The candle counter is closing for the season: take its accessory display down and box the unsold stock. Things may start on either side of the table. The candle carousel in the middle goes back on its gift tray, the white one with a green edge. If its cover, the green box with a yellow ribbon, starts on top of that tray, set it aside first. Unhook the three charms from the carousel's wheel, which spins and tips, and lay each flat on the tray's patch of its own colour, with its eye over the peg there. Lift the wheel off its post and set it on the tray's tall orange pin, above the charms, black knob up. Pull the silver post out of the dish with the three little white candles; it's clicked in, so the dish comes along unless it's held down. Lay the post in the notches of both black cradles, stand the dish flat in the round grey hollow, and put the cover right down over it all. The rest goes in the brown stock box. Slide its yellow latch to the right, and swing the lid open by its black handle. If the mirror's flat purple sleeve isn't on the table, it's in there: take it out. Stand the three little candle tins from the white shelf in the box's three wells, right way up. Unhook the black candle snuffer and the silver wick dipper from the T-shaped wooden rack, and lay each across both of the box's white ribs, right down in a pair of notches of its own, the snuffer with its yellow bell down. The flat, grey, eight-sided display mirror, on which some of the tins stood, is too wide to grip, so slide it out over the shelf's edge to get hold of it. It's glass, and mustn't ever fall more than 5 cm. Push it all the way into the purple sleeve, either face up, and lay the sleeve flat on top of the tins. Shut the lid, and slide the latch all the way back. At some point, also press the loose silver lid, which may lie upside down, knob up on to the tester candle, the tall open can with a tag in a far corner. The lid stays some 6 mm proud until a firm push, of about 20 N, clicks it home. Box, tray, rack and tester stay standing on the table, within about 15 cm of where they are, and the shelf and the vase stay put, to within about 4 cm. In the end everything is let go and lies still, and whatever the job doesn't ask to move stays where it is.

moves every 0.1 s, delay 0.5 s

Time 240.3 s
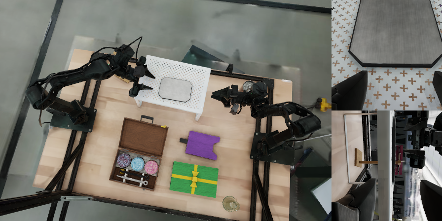C574 R558744341401506512494400504034 L491740351583554486483500401050

hold
hold
R497501500500500502500 L507510499
R493501501500500503500 L515519497
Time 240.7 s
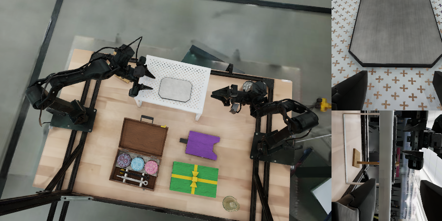C574 R558745342401505511495400502034 L491740351583554486483500401050

R491501501500500504500 L515518497
R491501502501500504500 L511512498
R495501501 L514505499500499500500
L519501497500498500500
L522500495
L521500495500498500500
L521500495
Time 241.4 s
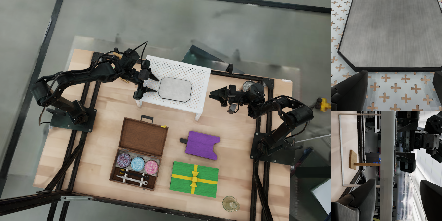C574 R555745342401500510500400501034 L496747350583554486483501401050

L521500496500498500500
L522500497
L522500496500498500500
L512499498
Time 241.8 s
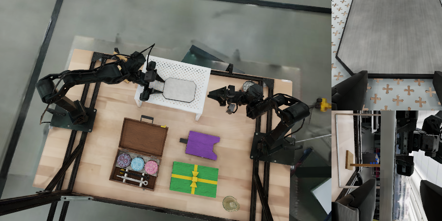C574 R554745342401500510501400501034 L503747349584553488485501401050

L510500498
L513501498
L514500498500499500500
L508501498
